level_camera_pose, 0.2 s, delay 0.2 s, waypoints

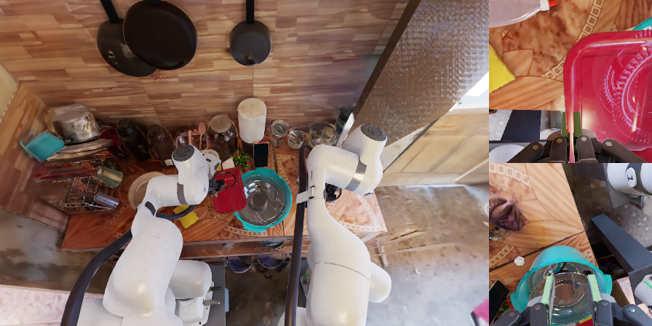R 268 868 358, -14 99 -8, -29 -12 -95, 40. L -150 975 407, 14 99 2, 97 -14 21, 8. Camera 1210, -2 87 49, 100 2 0
R567717340486599492471488405040 L462744352514599502597486521008

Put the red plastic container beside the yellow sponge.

R562718335479597488453479414040 L447751352514599502598486515000
